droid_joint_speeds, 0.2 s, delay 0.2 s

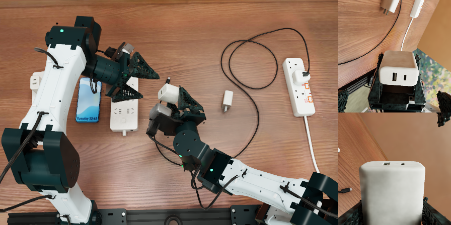R joints 57 84 32 37 44 -45, 310 -1 195, 96 19 -20, 27 -53 80, 47. L joints -5 111 98 -85 57 -14, 329 75 232, -15 -83 -54, 28 -56 78, 78. Camera 47 29 905, 30 -1 -95, -3 -100 0

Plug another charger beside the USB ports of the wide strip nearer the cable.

[0.00, -0.01, 0.01, -0.02, 0.00, 0.00, 0.96, 0.00, -0.01, -0.01, 0.02, 0.00, -0.01, 0.11]
